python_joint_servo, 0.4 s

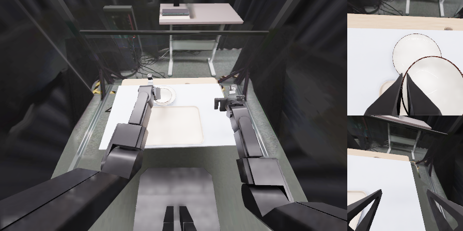R joints -7 9 0 -87 1 1 33, 617 -273 137, 87 -9 -49, -1 -98 17, 99. L joints 25 2 -8 67 4 9 -58, 673 142 96, 56 -4 -83, 1 -100 6, 8. Torso joints 60. Base. Camera 219 27 630, 50 -1 -87, 0 -100 1
right.servo_j([-0.114, 0.157, 0.001, -1.519, 0.019, 0.012, 0.580])
right.gripper.move(0.099)
left.servo_j([0.430, 0.036, -0.144, 1.176, 0.078, 0.159, -1.007])
left.gripper.move(0.008)
torso.move(0.060)
base.move(0.000, 0.000, 0.000)

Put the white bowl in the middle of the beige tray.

left.servo_j([0.215, 0.039, -0.251, 1.465, 0.037, 0.267, -1.078])
left.gripper.move(0.000)
